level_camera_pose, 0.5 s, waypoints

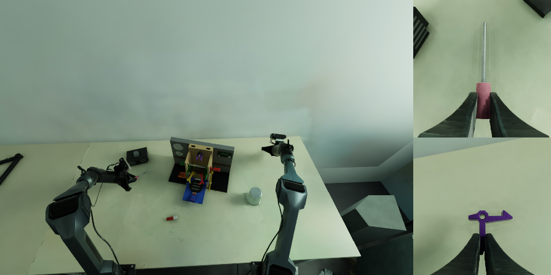R 411 879 662, 10 82 56, 98 0 -18, 5. L -382 877 472, 46 81 37, 63 0 -78, 14. Camera 936, 1 75 66, 100 -1 0
R603720415510582556598500482005 L404719368546581537563500422014

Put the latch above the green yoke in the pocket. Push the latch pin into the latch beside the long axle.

R592698395503583555596513475000 L405699371517590541565521427000
